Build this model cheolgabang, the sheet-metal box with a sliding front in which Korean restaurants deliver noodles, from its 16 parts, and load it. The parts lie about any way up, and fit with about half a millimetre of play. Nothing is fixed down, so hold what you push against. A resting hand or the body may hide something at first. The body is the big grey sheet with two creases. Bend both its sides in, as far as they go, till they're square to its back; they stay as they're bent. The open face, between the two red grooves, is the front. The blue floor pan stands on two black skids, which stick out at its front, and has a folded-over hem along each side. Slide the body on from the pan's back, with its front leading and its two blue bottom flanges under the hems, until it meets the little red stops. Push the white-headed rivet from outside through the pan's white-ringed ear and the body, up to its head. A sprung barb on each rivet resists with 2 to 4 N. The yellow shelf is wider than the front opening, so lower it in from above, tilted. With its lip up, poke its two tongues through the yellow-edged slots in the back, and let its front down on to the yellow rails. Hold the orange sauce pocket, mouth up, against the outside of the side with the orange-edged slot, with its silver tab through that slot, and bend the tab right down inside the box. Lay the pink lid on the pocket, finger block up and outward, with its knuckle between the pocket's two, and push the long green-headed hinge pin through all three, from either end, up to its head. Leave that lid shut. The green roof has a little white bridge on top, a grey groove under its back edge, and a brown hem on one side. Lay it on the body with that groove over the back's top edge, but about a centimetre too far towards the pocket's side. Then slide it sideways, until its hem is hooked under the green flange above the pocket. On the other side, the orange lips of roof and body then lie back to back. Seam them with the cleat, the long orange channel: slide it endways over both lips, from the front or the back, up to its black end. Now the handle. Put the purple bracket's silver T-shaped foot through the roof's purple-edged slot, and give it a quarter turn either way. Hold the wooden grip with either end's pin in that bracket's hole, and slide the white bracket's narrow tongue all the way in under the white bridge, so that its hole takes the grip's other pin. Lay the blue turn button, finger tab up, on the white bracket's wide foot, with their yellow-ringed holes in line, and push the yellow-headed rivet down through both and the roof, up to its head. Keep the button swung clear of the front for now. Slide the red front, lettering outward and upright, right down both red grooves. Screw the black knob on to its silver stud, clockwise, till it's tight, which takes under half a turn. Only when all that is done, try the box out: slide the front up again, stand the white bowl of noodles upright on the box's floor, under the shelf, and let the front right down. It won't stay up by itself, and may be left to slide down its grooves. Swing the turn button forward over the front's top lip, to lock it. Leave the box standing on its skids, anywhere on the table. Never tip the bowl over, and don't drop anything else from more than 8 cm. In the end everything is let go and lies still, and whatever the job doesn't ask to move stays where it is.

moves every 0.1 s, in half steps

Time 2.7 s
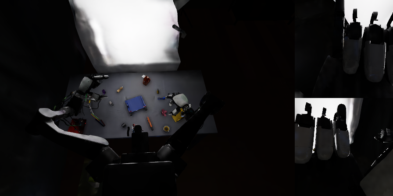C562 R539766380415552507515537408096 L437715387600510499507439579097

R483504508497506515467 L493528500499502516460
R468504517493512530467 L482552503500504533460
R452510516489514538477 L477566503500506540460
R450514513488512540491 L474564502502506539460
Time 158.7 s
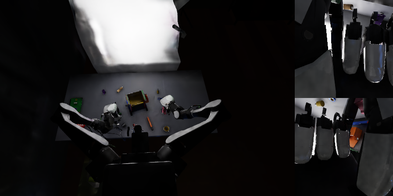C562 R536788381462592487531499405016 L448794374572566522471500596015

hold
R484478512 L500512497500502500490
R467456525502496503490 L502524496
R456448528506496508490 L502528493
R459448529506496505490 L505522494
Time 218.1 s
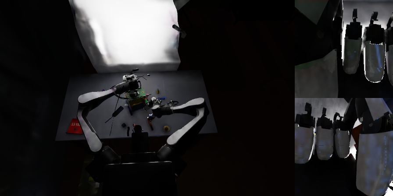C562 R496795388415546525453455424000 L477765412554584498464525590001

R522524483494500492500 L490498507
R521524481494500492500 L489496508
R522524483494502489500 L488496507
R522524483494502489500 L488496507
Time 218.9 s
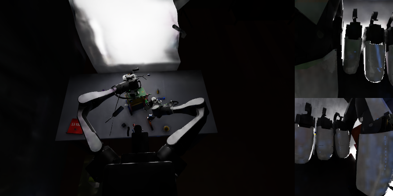C562 R496795388415546525453456424000 L477764413554584499464524590001

R522524483493502490500
R522524483493502490500
R522524483493502490500
R522524483494500492500
R524528479494500492500 L498494501499498498500
R527532477493502490500 L497488502495494496500
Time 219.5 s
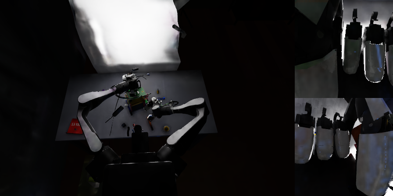C562 R496795388415545525453455424000 L477764413554584499464525590001

R527532477493500490500 L497490502495494496500
R526532478493500490500 L497496502
R526532478492500489500
R526532478492502489500
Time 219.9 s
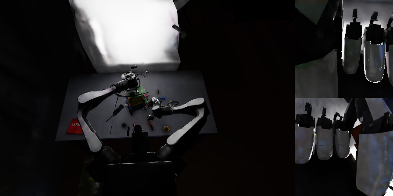C562 R496795388414545526454456423000 L476763414556583499461527588001

R526532478492502489500
R526532478492500489500
R525532476492500489500
R526532478492500489500
R526532478492500489500
R526532478492500489500 L500502500
R526532478492500489500 L501506502
R526532478492502489500 L501510502
R526532478492502489500 L500512500
R526532478492500489500 L502512499
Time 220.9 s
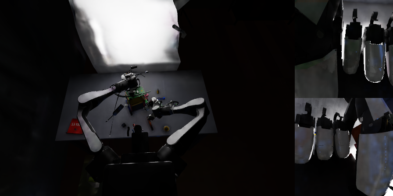C562 R496795388414545526454456423000 L475764414556583499461527588001

R525532476492500489500 L503510498
R526532478492500489500 L503510498
R526532478492500489500 L503508500
R526532478492502489500 L503506498
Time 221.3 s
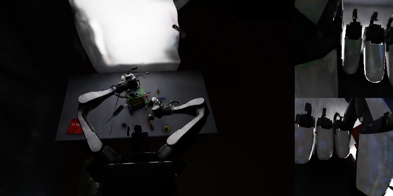C562 R496795388414545526454456423000 L475766413555583499460527588001

R526532478492502489500 L504504492
R526532478492500489500 L503502490
R525532476492500489500 L504502492
R526532478492500489500 L504502495505500504500
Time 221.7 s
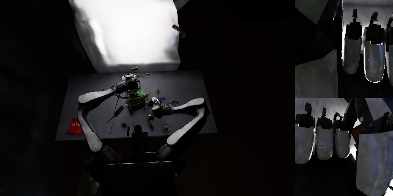C562 R496795388414545526454456423000 L476766413556583500461526588001

R526532478492500489500 L500504497512500506500
R526532478492500489500 L500504497516502508500
R526532478492502489500 L501504494516502508500
R526532478492502489500 L502506496515502506500
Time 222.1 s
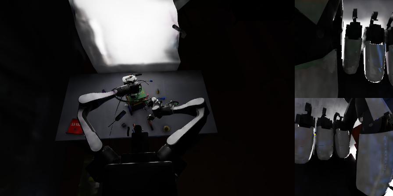C562 R496795388414545526454456423000 L477767412552585508460516590001

R526532478492500489500 L502506496515502506500
R525532476492500489500 L503504498516500508500
R526532478492500489500 L500502497516500508500
R526532478492500489500 L499502498513500507500
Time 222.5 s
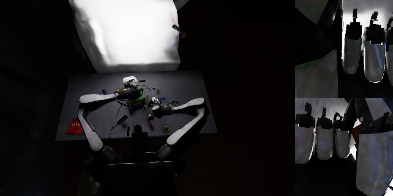C562 R496795388414545526454456423000 L477767412549586516460506591001

R526532478492502489500 L499502498513502507500
R526532478492502489500 L495502496508502504500
R526532478492500489500 L489502496
R525532476492500489500 L484502495
